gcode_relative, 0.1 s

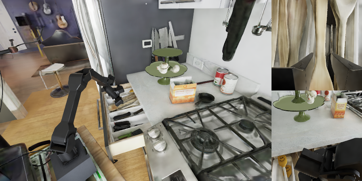R 451 246 -82, 46 -15 -87, -33 -94 -2, 26. Camera 46 -485 544, 51 67 -54, 76 -65 -9

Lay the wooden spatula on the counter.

G91 G1 X0.8 Y0.0 Z-1.3 A0.0 B-0.2 C0.1 S26.0
